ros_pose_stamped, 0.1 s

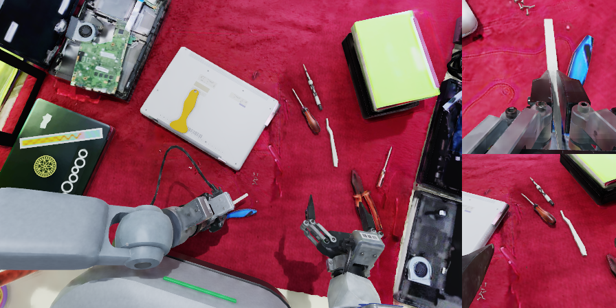R 299 -214 234, 81 11 -58, 14 -99 0, 101. L 212 -15 61, 25 -45 -86, -72 -68 15, 7. Camera 271 2 758, 11 3 -99, 28 -96 0
right_pose: {position: {x: 0.2992, y: -0.2144, z: 0.2336}, orientation: {x: -0.885, y: -0.062, z: -0.459, w: 0.031}}
right_gripper: {position: 0.1014}
left_pose: {position: {x: 0.2123, y: -0.0149, z: 0.0609}, orientation: {x: 0.893, y: -0.362, z: 0.208, w: 0.167}}
left_gripper: {position: 0.0068}

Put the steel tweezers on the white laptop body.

left_pose: {position: {x: 0.2452, y: -0.0023, z: 0.0931}, orientation: {x: 0.905, y: -0.325, z: 0.221, w: 0.161}}
left_gripper: {position: 0.0000}
